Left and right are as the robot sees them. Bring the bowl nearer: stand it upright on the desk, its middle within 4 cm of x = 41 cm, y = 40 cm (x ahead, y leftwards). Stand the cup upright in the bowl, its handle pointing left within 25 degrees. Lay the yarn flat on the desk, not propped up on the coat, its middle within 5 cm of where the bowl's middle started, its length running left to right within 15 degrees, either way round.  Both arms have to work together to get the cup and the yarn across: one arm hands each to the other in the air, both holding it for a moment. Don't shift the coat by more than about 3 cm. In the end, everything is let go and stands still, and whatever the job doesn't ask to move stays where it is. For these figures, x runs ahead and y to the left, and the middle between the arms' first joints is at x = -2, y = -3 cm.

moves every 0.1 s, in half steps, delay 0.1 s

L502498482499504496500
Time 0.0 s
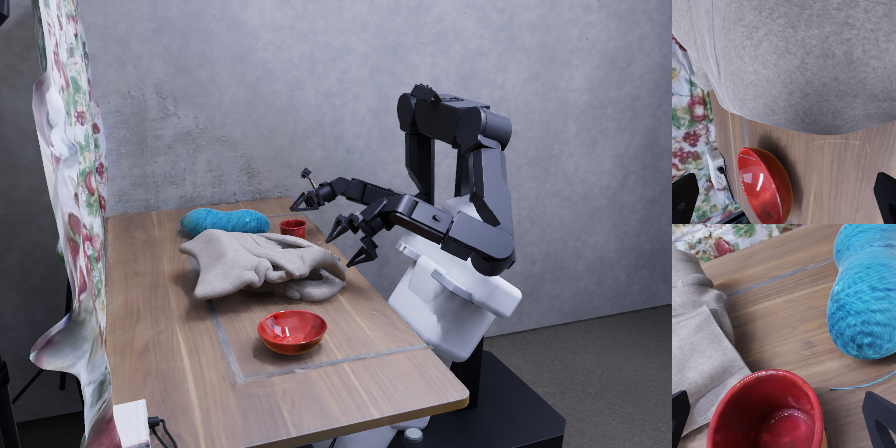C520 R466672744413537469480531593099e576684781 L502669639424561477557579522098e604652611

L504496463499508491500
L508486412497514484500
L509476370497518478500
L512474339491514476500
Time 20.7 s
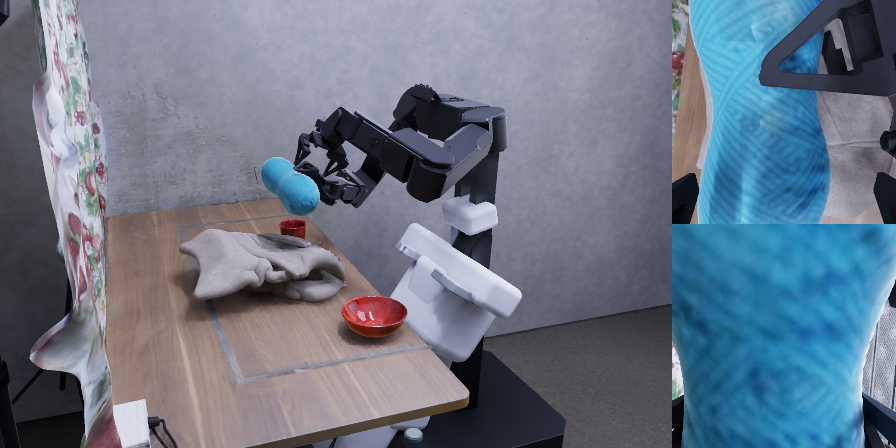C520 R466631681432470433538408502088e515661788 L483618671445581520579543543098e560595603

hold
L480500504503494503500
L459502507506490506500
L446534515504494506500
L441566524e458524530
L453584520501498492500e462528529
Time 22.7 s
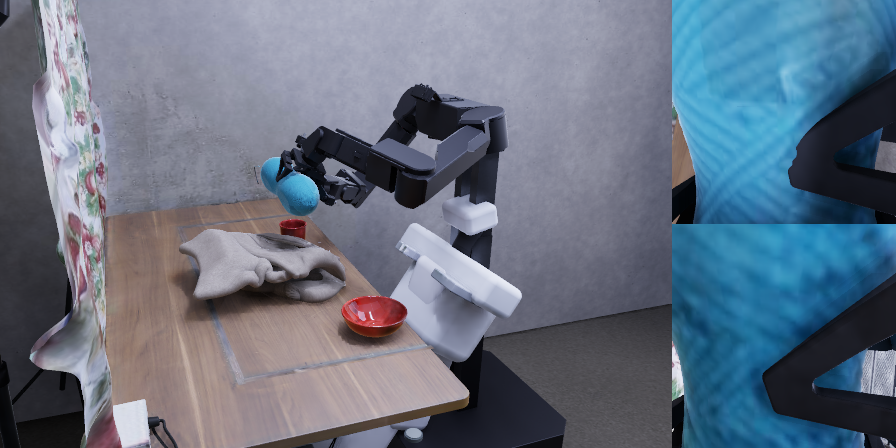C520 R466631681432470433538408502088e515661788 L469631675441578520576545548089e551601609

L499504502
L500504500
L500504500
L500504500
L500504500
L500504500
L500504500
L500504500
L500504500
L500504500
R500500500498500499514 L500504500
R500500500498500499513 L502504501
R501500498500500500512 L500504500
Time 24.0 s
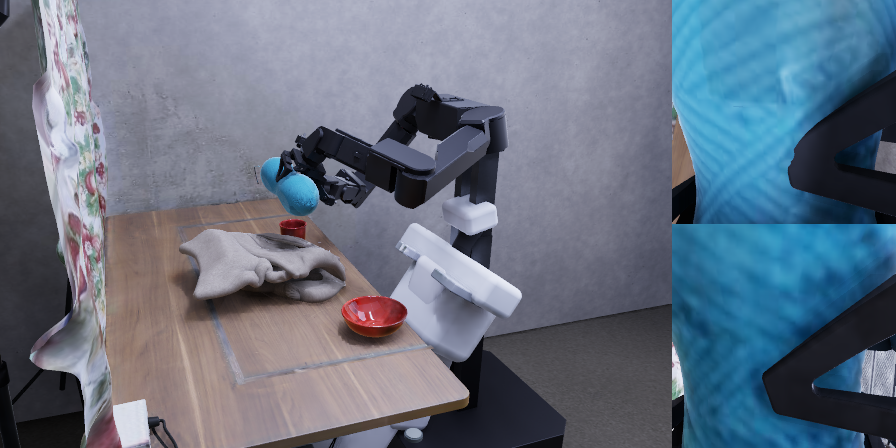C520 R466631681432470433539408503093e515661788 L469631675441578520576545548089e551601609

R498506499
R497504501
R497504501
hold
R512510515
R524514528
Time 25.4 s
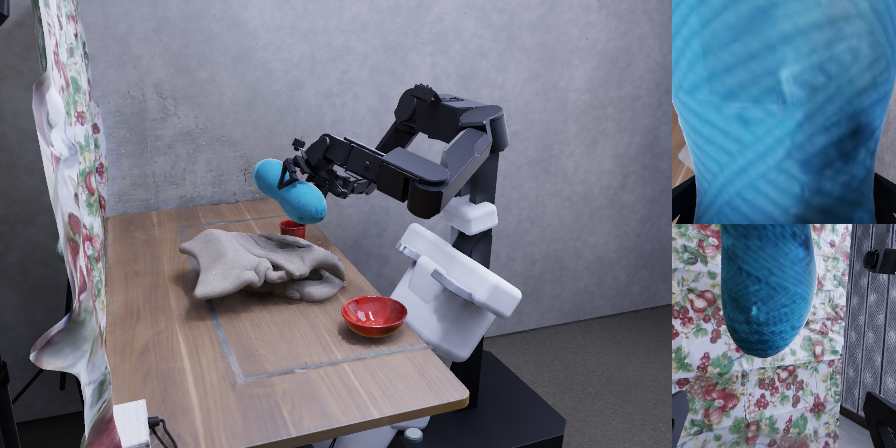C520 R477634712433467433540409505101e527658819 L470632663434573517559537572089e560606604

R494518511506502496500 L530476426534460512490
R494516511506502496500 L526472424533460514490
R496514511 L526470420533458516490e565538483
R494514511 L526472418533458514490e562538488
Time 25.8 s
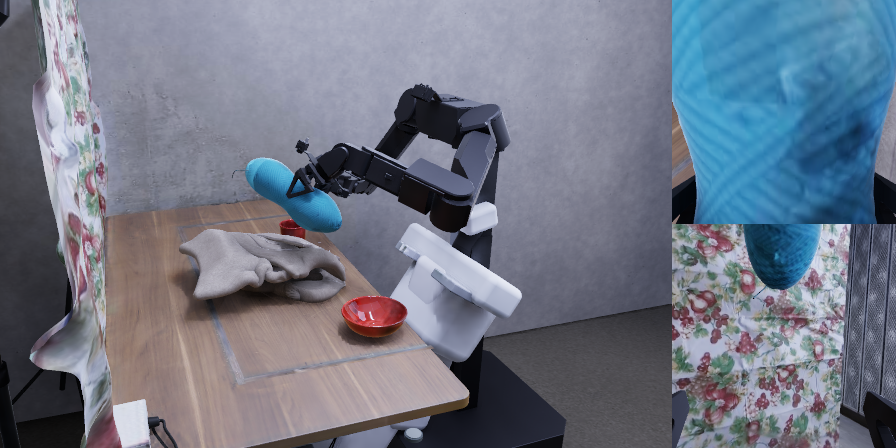C520 R478634712433467433540408505101e528658820 L474629646424564510529519594089e574613598

R495514509 L525474422533458514490
R498512506 L525472422531458513490
R497508503 L523476423531458515490
R497506503 L518484424531456515490
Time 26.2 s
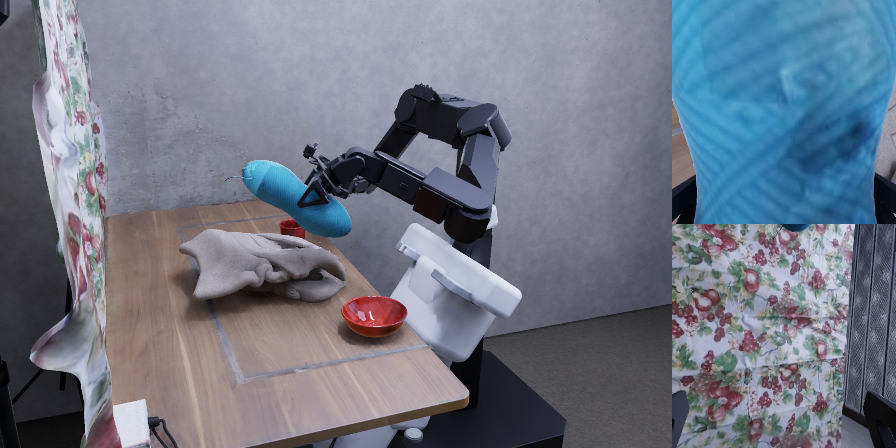C520 R477636713433469433539408504101e528657821 L478627627418556497492493599089e584621597

L516494429533456514490
L511498432533458514490
L505506436533458514490
L498514440533458514490
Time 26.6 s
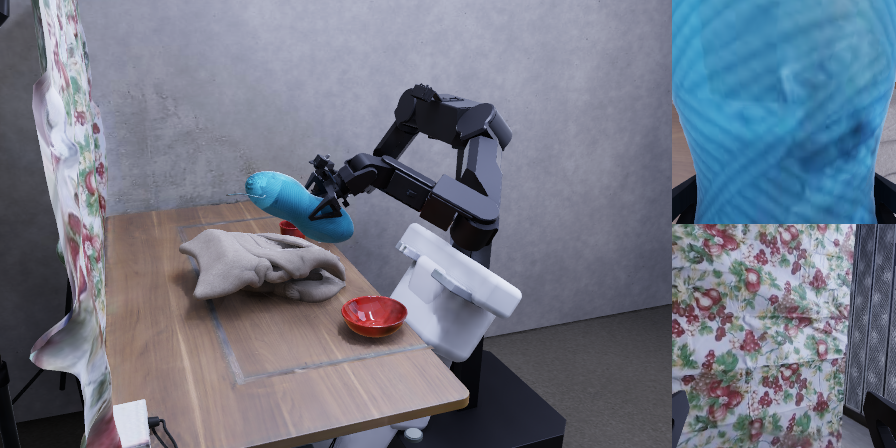C520 R477636713433469433539408504101e528657821 L481628611417552482462469587089e587628599

L494528443534458512490e483566536
L494534439534454512490e477568541
L489542441535454514490
L488548443536456513490
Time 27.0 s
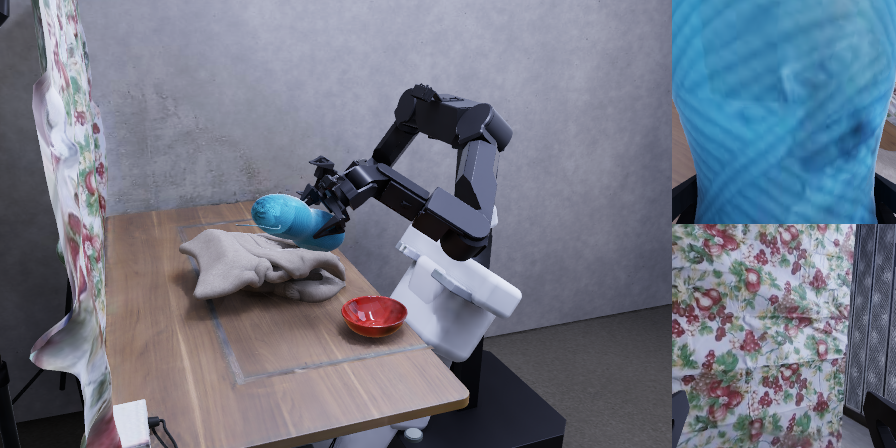C520 R477636713433469433539408504101e528657821 L481635601420552470443450565089e584638605

L486556442537454511490
L483562445537454511490
L482566449538454511490
L484570450538454511490
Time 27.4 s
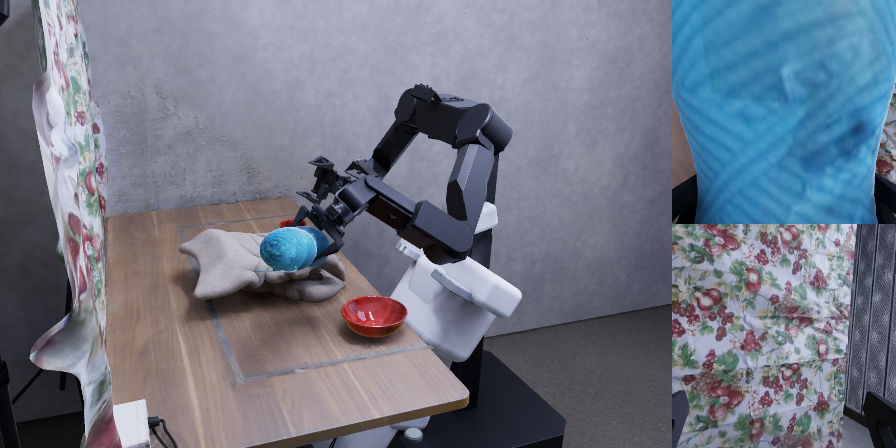C520 R477636713433469433539408504101e528657821 L478646590428554457432433529089e576650616

L486570450538456511490
L486568450538458511490
L482562460530466512490
L481560470522472510490
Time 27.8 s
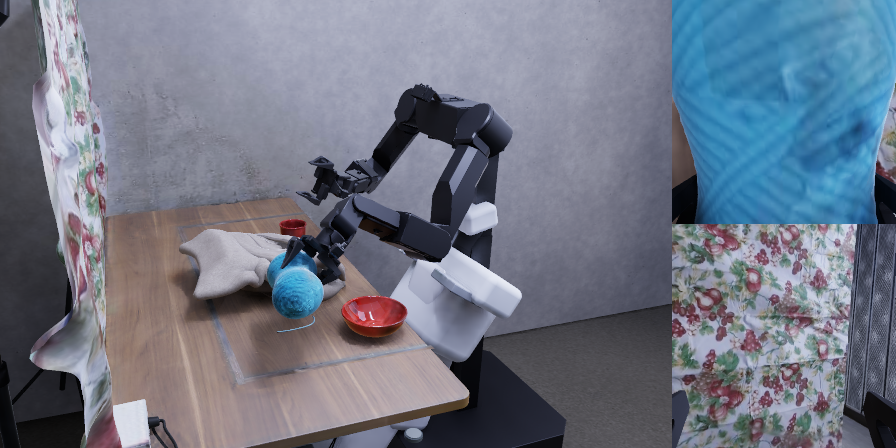C520 R477636713433469433539408503101e528657821 L476664580439562450432427491090e567658630

L486574491515484505490
L486582504511492504490
L493584508506496502490e497524539
L499588510e503524535
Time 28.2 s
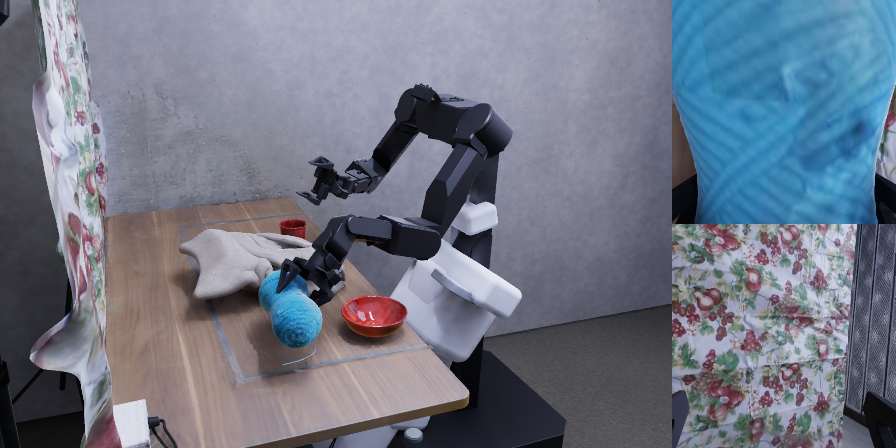C520 R477636713433469433539408503101e528657821 L473679578441563449438425479090e563661638

L501572509
L503552503
L501526496
L499512496
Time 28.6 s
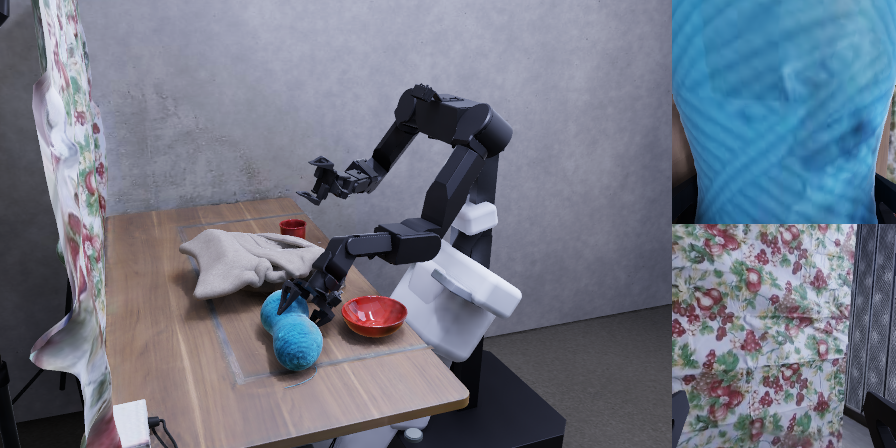C520 R477636713433469433539408503101e528657821 L474691580442564449437426478090e564664642

L499506497
L499504497
hold
hold
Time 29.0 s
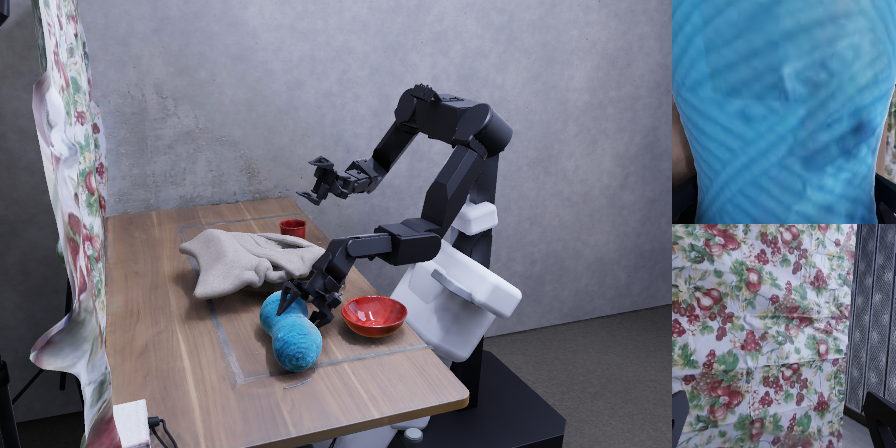C520 R477636713433469433539408503101e528657821 L473691579442564449437425479090e564664642

hold
hold
hold
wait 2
R497502503505500491500 L498500499500500500514
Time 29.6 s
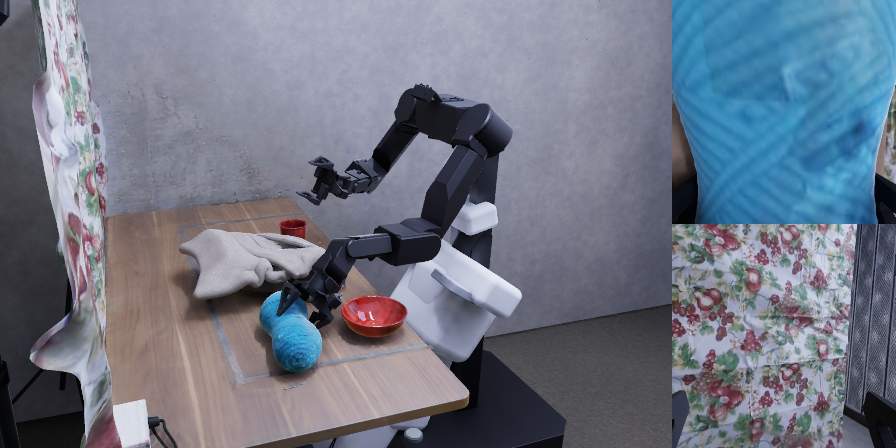C520 R477636713433469433539408503101e528657821 L473691579442564449437425478090e564664642

R492504506510500482500 L494496498500500500511
R492490512516498472500 L502484501500500500510
R491480514520496460500 L509468503
R488460515521496465500 L525438509495504502500
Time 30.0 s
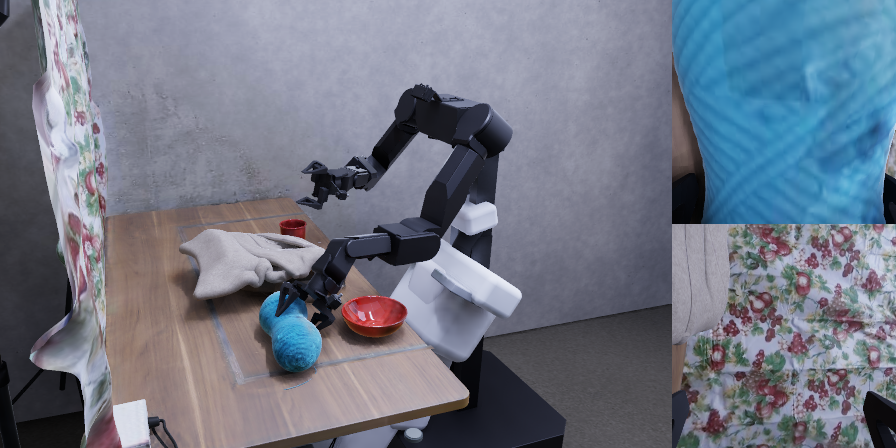C520 R474645716428497431514402490101e527654823 L474692580443566450436427476099e564664642

R485458514521498465500 L534414512490506503500
R483468513524498462500 L544388530472530501495
R478468514523498464500 L547364546460552501495
R469474515524500462500 L561354549449560499491
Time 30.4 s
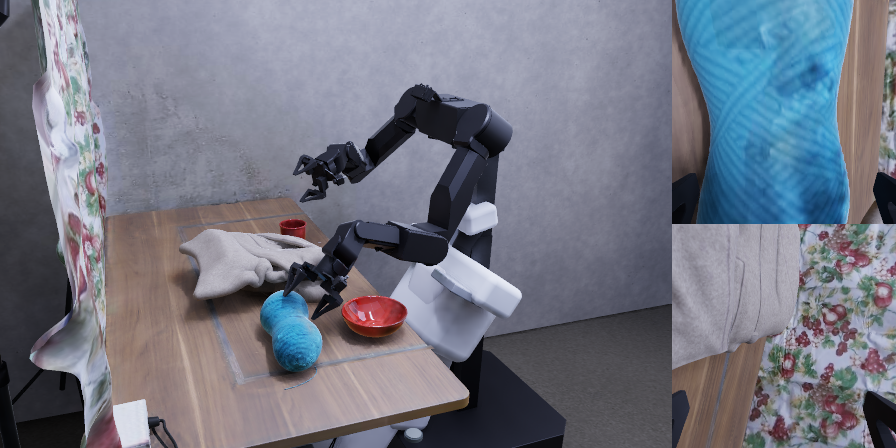C520 R472646719436537433479407469101e518646824 L479680588437565458432427488096e571665639

R458488517525504460500 L556354558449564499495
R455504514523504457492 L551358573449564499492
R458516511525504454492 L549370583452564498494e579442413
R455532514527504452479 L544394598456564497491e562446433
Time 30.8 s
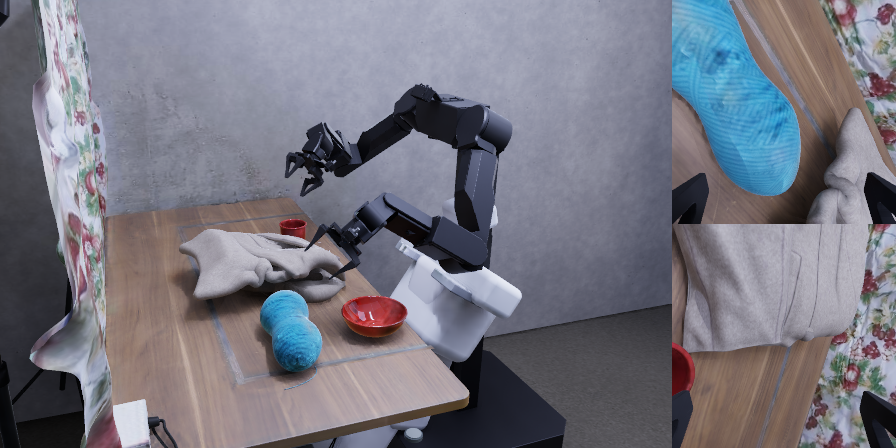C520 R468647725454568443451427452094e508638819 L490656599423558472436433538086e591659620

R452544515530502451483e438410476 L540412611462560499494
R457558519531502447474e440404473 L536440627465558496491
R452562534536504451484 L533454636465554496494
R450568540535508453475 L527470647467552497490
